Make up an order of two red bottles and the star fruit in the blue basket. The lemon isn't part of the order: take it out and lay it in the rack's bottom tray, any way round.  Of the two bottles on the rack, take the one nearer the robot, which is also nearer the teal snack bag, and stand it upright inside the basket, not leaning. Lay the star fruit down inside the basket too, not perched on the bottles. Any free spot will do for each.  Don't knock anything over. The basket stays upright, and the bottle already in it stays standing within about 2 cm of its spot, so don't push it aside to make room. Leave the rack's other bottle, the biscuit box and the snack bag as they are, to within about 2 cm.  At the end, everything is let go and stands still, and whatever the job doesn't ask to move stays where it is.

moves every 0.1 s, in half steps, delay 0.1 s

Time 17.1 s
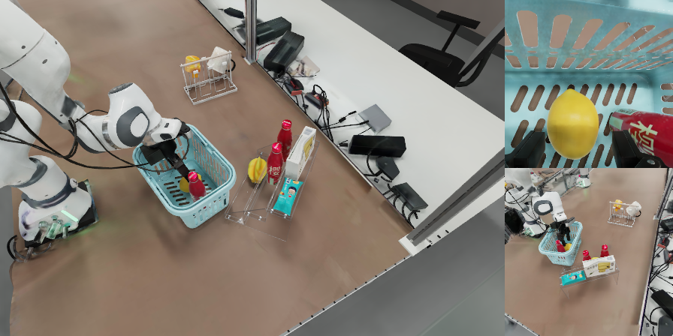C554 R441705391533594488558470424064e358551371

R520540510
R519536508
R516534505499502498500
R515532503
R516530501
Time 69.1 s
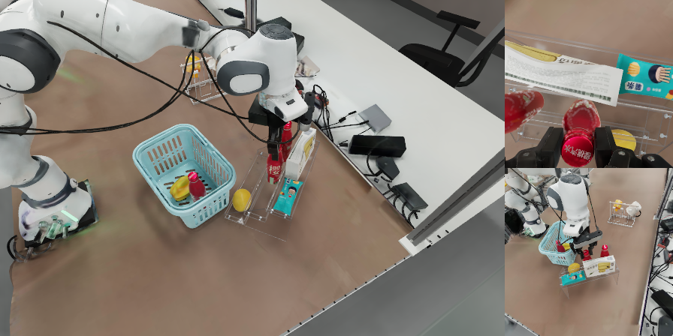C554 R517663387509600498478500402030e394569375

R465396507
R449382512
R419378522
R393382529
R382404527
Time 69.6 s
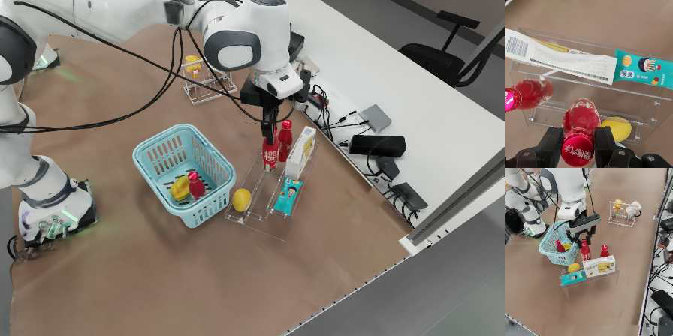C554 R511647390510600498479500402030e386563375

R381422523
R386438519500506503490
R413458509497506502490
R415466510497506502490
R411470513497506502490
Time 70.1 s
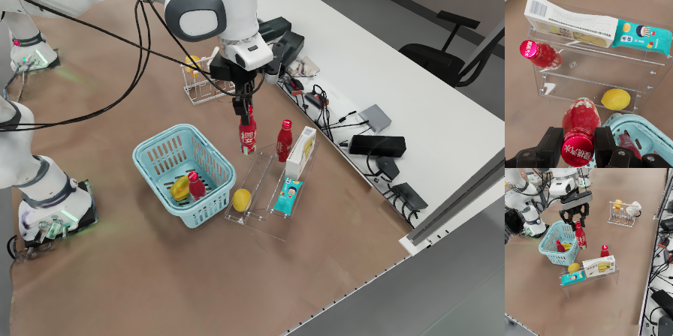C554 R494634395509600500481502402030e370555373

R402468517496506501490
R417470513496506501490
R411472513494506499490
R409476512494506499490
R400480511494506499490
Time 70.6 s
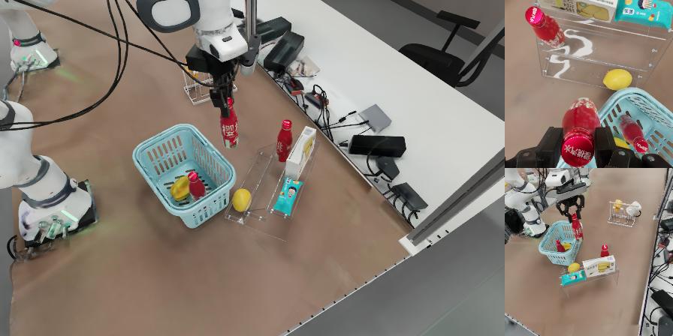C554 R480631399508600501480502402030e358551371

R418482508494506499490
R415484507493506498490
R413486509493506498490
R406488512493506498490
R423486508495506496490
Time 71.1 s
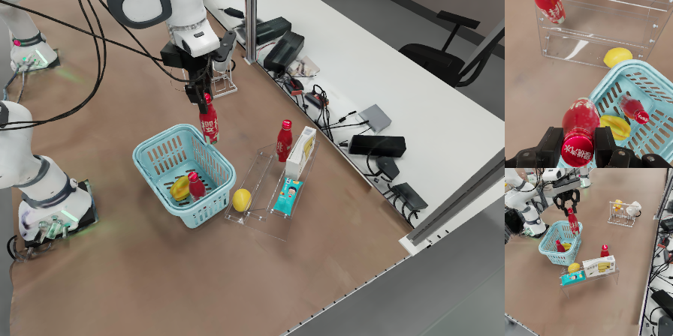C554 R465631403507600501480502402030e345550368

R420488508495506496490
R420490508495506496490
R423492511495506496490
R437490510495506496490
R446488509496506495490
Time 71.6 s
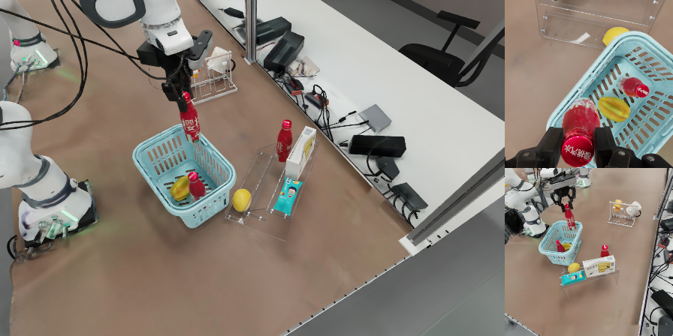C554 R451632405507600500480501402030e334550365

R456488506496506495490
R464488505498506497490
R469486506498506497490
R475486507498506497490
R480484507498506497490
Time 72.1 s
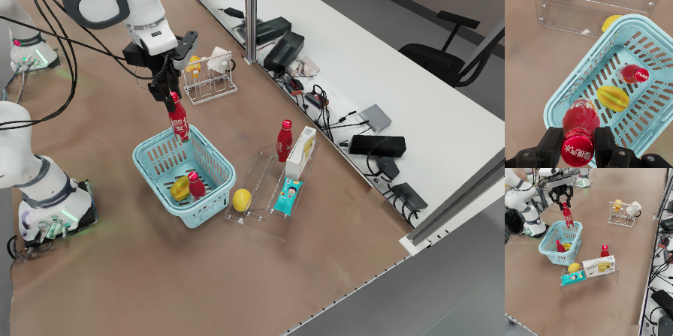C554 R443634406507600499481501402030e327551363

R483484508498506497490
R483484508498506497490
R483484508498506497490
R485482507498506497490
R489482506498506497490
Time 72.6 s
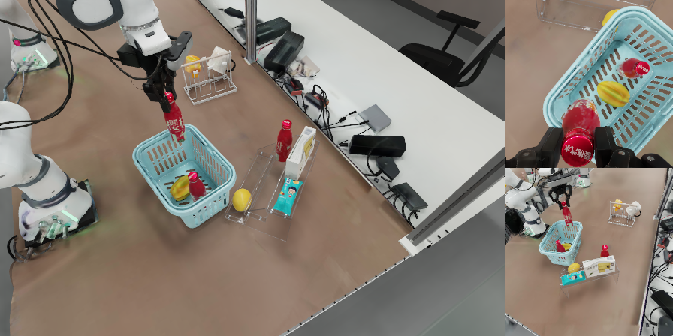C554 R439634407507600500481501402030e324552362

R496480505498506497490
R498480504498506497490
R501480504498508497490
R501480504498508497490
R504480505498506497490
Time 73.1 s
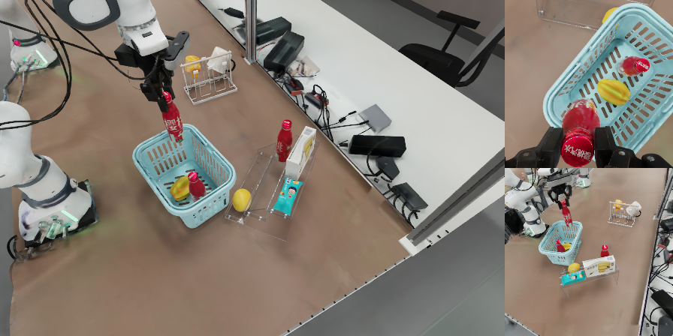C554 R438634407507600500481501402030e323552361

R504480505498506497490
R504482505498506497490
R504482505498506497490
R504480505498506497490
R504480505498506497490
R504480505498506497490
R504480505498506497490
R504494505498506497490
R504508505496504498490
R506540501
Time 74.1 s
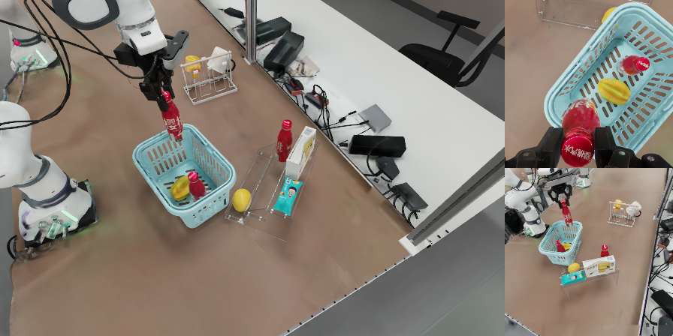C554 R437634408508600500479501402030e322552362

R506570498
R510564497
R510574497
R513578497
R514570499
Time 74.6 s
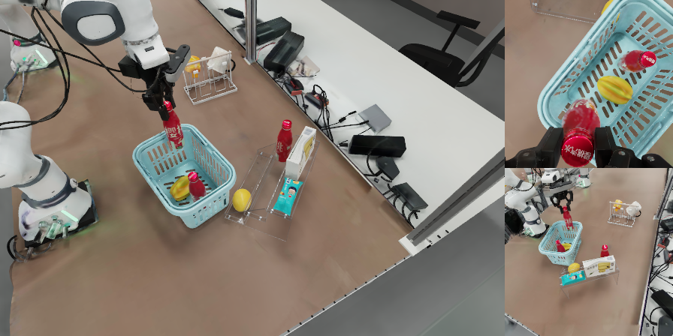C554 R436644408507600499479500402030e323552362

R514580499
R514586499
R514564499
R515564496
R515564496
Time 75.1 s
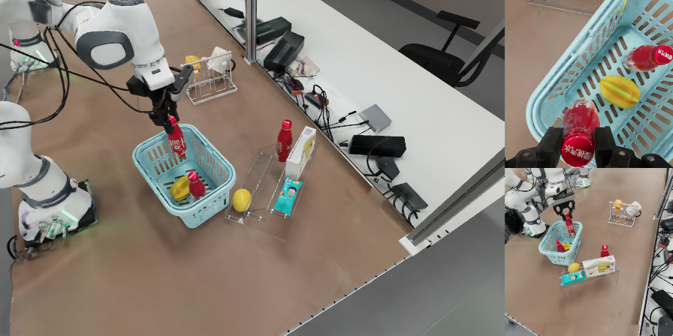C554 R436659408507600499479501402030e327551364

R516568495
R515572496
R516572495
R516566495496502495490
R518550494496500495490
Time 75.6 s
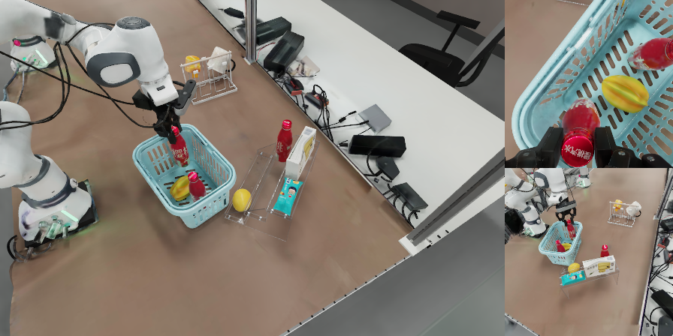C554 R436671408507600500478501402030e332550365

R517542492495500496490
R518534491495500496490
R518530491495500496490
R518528491496500495490
R516526491495500496490
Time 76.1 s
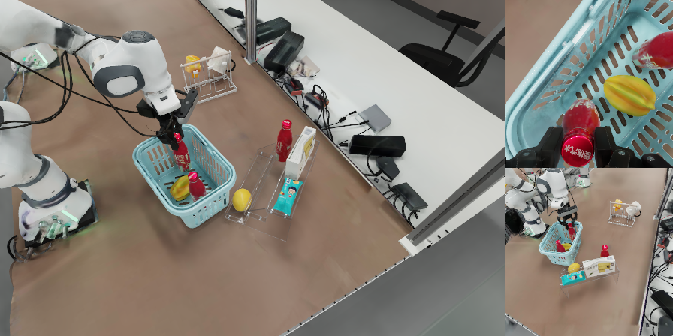C554 R436678409507600500478502403030e337550367

R516524491495500496490
R516522491494498495490
R517522492495498494490
R517518492496498495490
R514512492
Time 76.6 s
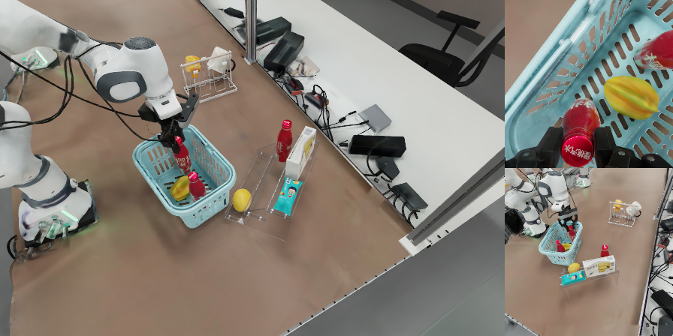C554 R436682408507600500478502402030e339550368

R514508492
R517504492
R517504492495500496490
R515504493
R515502493
R515502493
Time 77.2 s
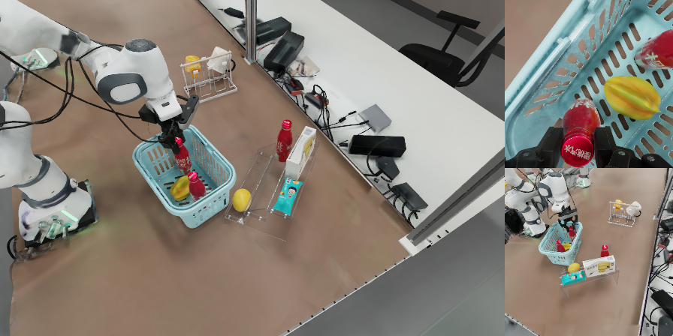C554 R436683408507600500478501403030e340550368

R517502492
R516502491
R516502491
R516502491
R517502492
R517502492
R514502495
R513502497
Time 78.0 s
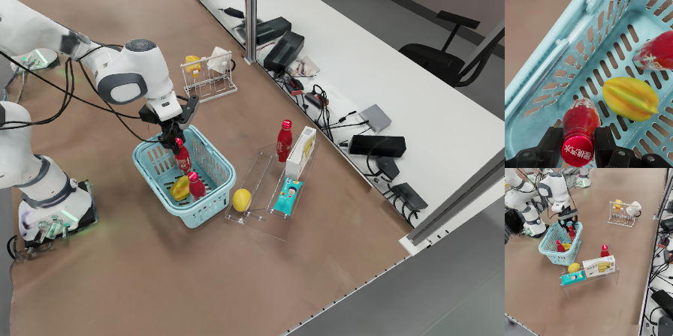C554 R436683408507600499478501403030e340550369

R513502497
R513500497
R513500497
R513500497
R513500497
R513500497
R512500499
R509500498
R507500500
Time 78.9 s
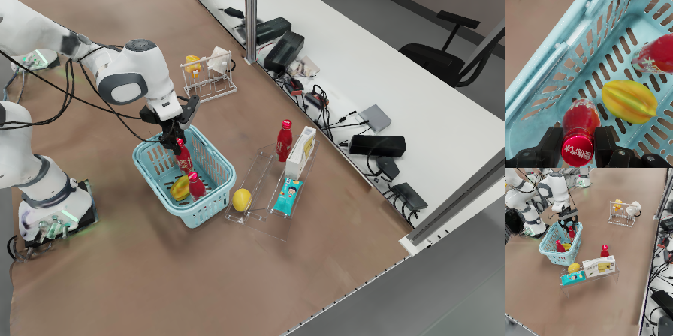C554 R437683407508600498478500402030e341550369

R506500501
hold
hold
hold
R501498502500500500516
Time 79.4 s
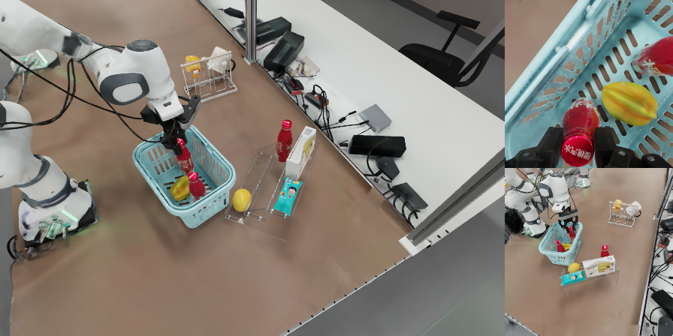C554 R438683407509600498478500402030e341550369

R500498500500500500516
R500500500500500500516
R497502500500500500511
R493504498
R492506496
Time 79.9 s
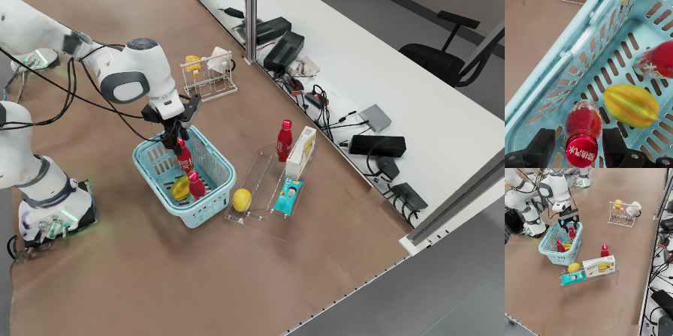C554 R439682408509600498478500402046e341550369

R492506496
R492506496
R492506496
R492506496
R492506496
R492506496
R492490496
R495472496
R496436498500500500517
R496402498501500502517
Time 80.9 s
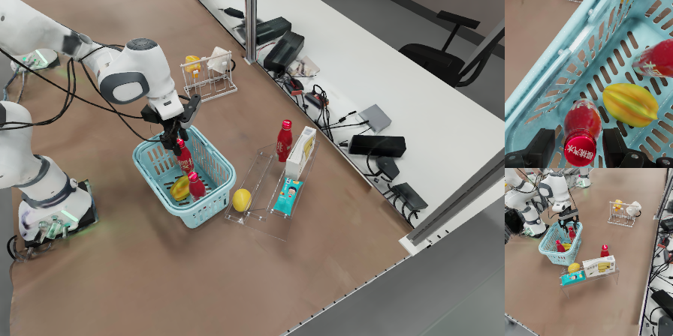C554 R439682408509600498478500402048e340550369

R494368499501500502515
R493350500501498502508
R490358503
R486374505504496505500
R483406508505496506500
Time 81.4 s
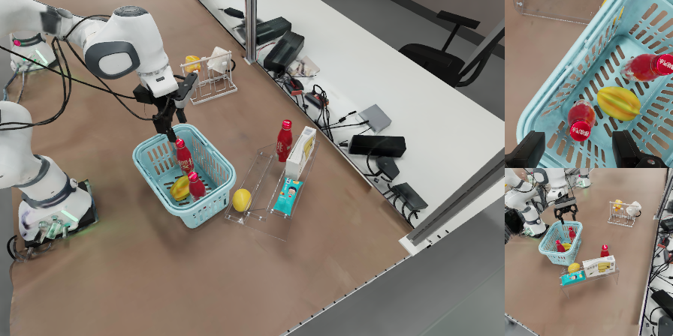C554 R440661406511599496476499403064e330551366

R483430511505496506500
R484458512506494508500
R484476512506494508500
R485486514506494508500
R485490514506494508500
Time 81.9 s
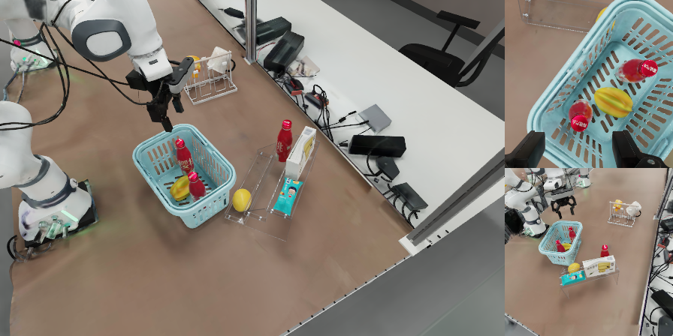C554 R440652406512599495476498403064e325551364

R485490514506494508500
R485490514506494508500
R485490514506494508500
R487490513506496508500
R492490509504496505500
R496494505
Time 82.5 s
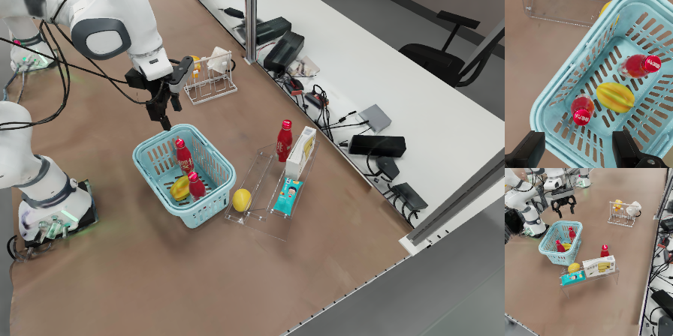C554 R438651407510599497477499403064e325551364

R497498502
hold
hold
hold
hold
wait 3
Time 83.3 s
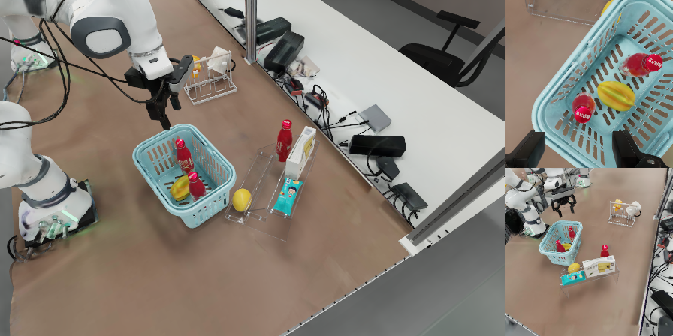C554 R438651407509600498478500402064e325551363

hold
hold
hold
hold
hold
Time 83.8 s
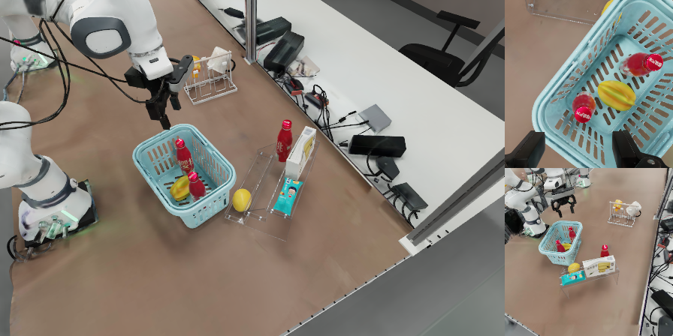C554 R438651408509600498478500402064e325551363

hold
hold
hold
hold
hold
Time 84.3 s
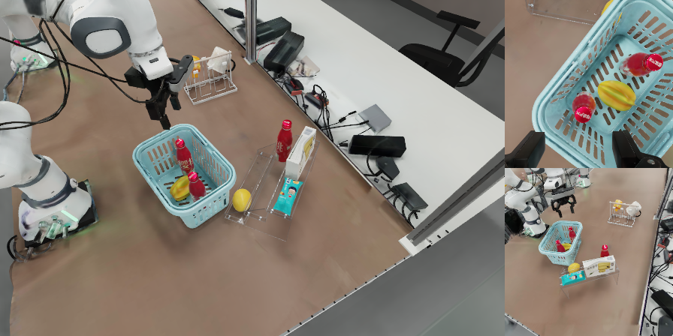C554 R438651408509600498478500402064e325551363

done
